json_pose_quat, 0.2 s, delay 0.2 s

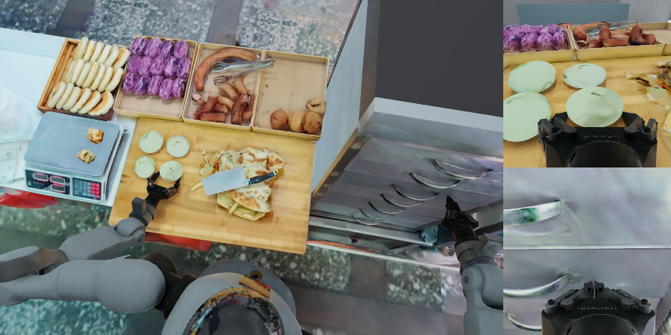R 569 -443 295, 84 20 -50, 23 -97 0, 2. L 329 484 27, 90 9 -43, 10 -99 0, 86. Camera 95 13 1254, 31 14 -94, 42 -91 0
{"right": {"position": [0.569, -0.443, 0.295], "rotation": [0.058, -0.860, -0.101, -0.497], "gripper": 0.002}, "left": {"position": [0.329, 0.484, 0.027], "rotation": [0.027, -0.844, -0.044, -0.534], "gripper": 0.086}}

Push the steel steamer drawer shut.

{"right": {"position": [0.568, -0.444, 0.294], "rotation": [0.057, -0.859, -0.103, -0.498]}, "left": {"position": [0.330, 0.485, 0.028], "rotation": [0.027, -0.843, -0.042, -0.535], "gripper": 0.084}}
